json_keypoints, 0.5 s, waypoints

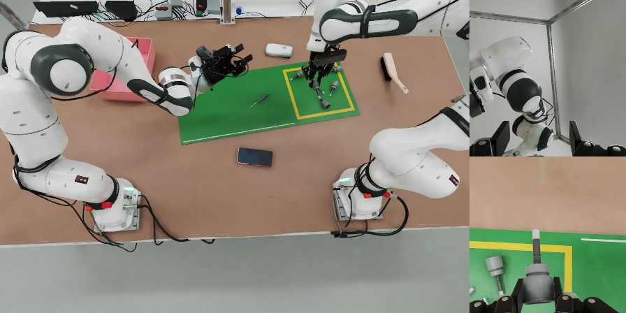R 426 -360 165, -41 -9 -91, -21 98 0, 33. L 423 -46 366, 14 -83 54, -9 54 84, 64. Camera -174 26 1018, 31 -2 -95, -4 -100 1
{"right": {"points": [475.9, -349.8, 273.8, 432.1, -386.3, 164.9, 420.8, -334.1, 165.0]}, "left": {"points": [407.1, 53.4, 300.3, 419.7, -23.4, 400.9, 427.2, -68.6, 330.1]}}

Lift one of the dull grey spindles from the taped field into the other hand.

{"right": {"points": [482.3, -317.6, 271.1, 432.3, -346.9, 165.6, 434.2, -327.4, 161.2]}, "left": {"points": [407.0, 53.4, 300.3, 419.7, -23.3, 400.9, 427.2, -68.6, 330.1]}}
